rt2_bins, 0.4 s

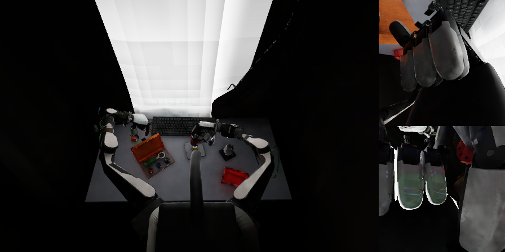R 393 -6 167, -77 63 8, -63 -77 -11, 23, tips 38 93 75, 40 48 83, 18 74 8, 34 71 -5, 48 69 -18. L 442 327 124, -66 -30 -70, 57 -79 -20, 40, tips 29 -102 90, 32 -39 97, 16 -73 20, 28 -76 2, 48 -71 -4. Camera -169 15 1170, 55 1 -83, 2 -100 0

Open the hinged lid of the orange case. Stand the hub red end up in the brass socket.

0 138 127 126 126 149 110 236 128 128 128 128 128 128 128 128 128 128 128 128 128 128 128 128 128 128 128 128 128 131 128 128 128 128 128 128 128 128 128 128 128 128 128 128 128
